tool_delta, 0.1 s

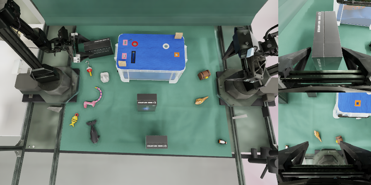R 303 564 268, -43 90 0, 1 0 100, 74. L -274 810 508, 92 35 20, 21 2 -98, 69. Camera 873, -1 95 30, 100 1 0

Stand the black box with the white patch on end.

R500500500500500500501 L500501501499500500495
